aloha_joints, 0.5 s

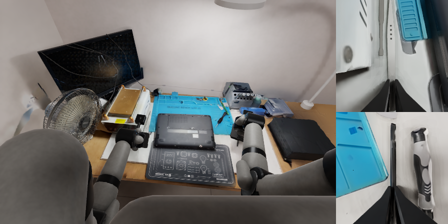R joints -4 -11 24 -81 -11 58 2, 553 -293 14, 39 -17 -90, -37 -93 2, 5. L joints 7 14 -7 -99 5 52 -6, 537 187 13, 55 -11 -83, -19 -98 0, 6. Torso joints 706. Base. Camera 65 59 690, 70 0 -72, 0 -100 0
[0.125, 0.250, -0.124, -1.719, 0.091, 0.908, -0.100, 0.07, -0.063, -0.198, 0.413, -1.418, -0.196, 1.019, 0.028, 0.05, 0.706, 0.000, 0.000, 0.000]

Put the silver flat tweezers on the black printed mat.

[0.137, 0.266, -0.124, -1.822, 0.109, 0.997, -0.101, 0.00, -0.003, -0.202, 0.378, -1.571, -0.198, 1.130, 0.028, 0.00, 0.706, 0.000, 0.000, 0.000]
